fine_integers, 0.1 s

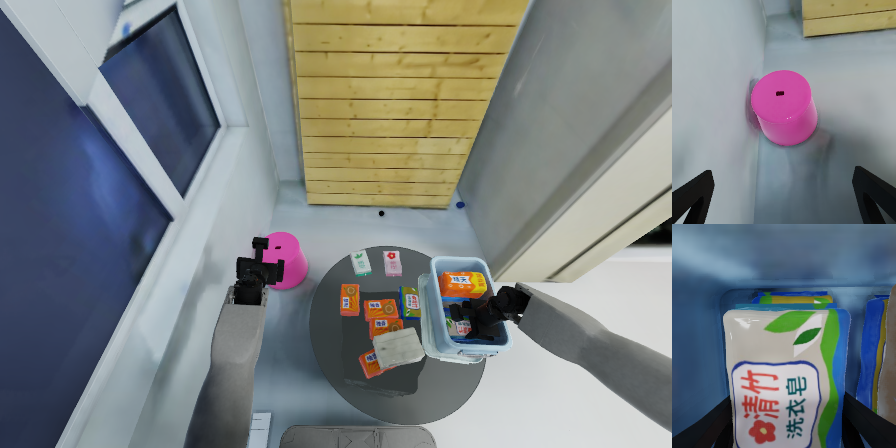R 429 -336 87, 1 24 -97, 100 -5 0, 62. L 590 297 202, 78 9 -62, -1 -99 -15, 89. Base. Camera 157 60 942, 62 1 -78, 1 -100 -1
42933,-33573,8678,-21500,-20392,-2546,6222,58992,29691,20163,-27148,1105,-12902,8907,0,0,0

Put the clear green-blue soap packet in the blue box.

42900,-33520,7511,-21469,-20384,-2550,4334,58993,29691,20172,-27159,1103,-12878,8907,-5,-3,2
